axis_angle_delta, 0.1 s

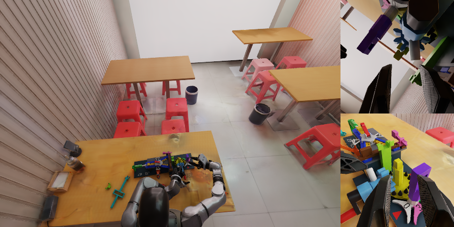R 346 -203 130, 49 83 -26, 86 -50 0, 27. L 311 -117 96, 86 -25 -45, -6 82 -58, 29. Camera -74 -67 1085, 67 -2 -74, -6 -100 -3

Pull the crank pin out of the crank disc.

right position: 0.0 0.0 0.0; gripper: 2.7
left position: -1.4 0.1 1.6; rotation: -0.12 0.81 -0.57 4.1; gripper: 3.0
